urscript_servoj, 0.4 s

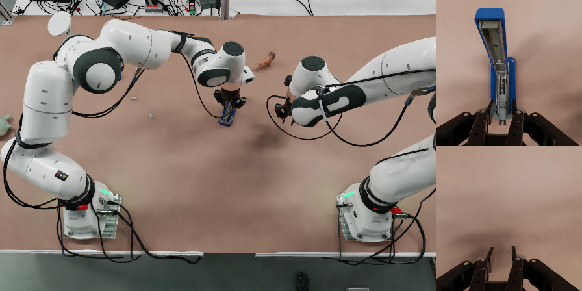R joints 20 -3 23 -154 4 153 56, 302 -251 93, 0 0 -100, -29 -96 0, 32. L joints -28 42 -31 -97 28 131 -52, 386 -11 58, -5 1 -100, -33 -95 0, 32. Camera -286 19 1137, 42 1 -91, 1 -100 -1
servoj([0.3419, -0.0467, 0.3951, -2.6902, 0.0627, 2.6637, 0.9783]) # right
rq_move(163) # right
servoj([-0.4951, 0.7386, -0.5358, -1.6956, 0.4813, 2.2882, -0.9044]) # left
rq_move(163) # left

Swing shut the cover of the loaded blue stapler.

servoj([-0.4809, 0.5943, -0.5539, -1.8743, 0.4791, 2.3602, -0.9723]) # left
rq_move(165) # left
